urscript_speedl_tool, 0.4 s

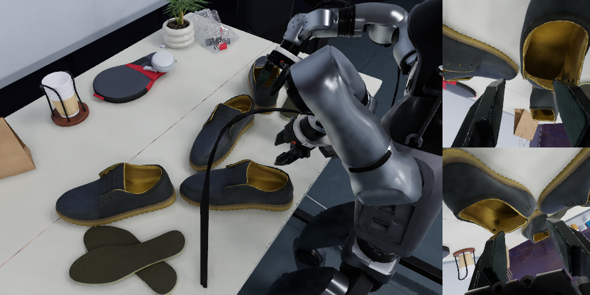R 110 520 699, -50 76 -41, 51 -12 -85, 43. L 119 521 485, -44 87 25, -11 22 -97, 43. Camera 662, 0 72 69, 100 0 0

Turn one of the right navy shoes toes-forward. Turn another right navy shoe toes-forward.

speedl(in_tool([-0.009, -0.020, 0.010, -0.15, 0.16, -0.71]), a=5) # right
rq_move(123) # right
speedl(in_tool([0.000, 0.000, 0.000, 0.00, 0.00, 0.00]), a=5) # left
rq_move(123) # left
